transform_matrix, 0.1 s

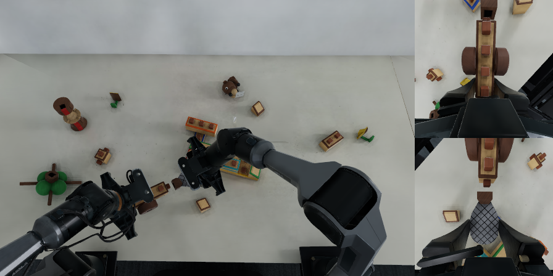R 247 41 71, -6 43 -90, 86 48 17, 55. L 154 210 95, 18 -2 -98, -87 -47 -15, 31. Camera 2 2 849, 42 1 -91, 1 -100 0
right matrix: -0.503 0.862 -0.057 0.247 0.768 0.477 0.427 0.041 0.396 0.171 -0.902 0.071; gripper: 0.055
left matrix: 0.463 -0.869 0.177 0.154 -0.881 -0.473 -0.018 0.210 0.099 -0.147 -0.984 0.095; gripper: 0.031

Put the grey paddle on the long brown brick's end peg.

right matrix: -0.497 0.866 -0.061 0.247 0.769 0.472 0.432 0.043 0.402 0.168 -0.900 0.074; gripper: 0.015
left gripper: 0.000
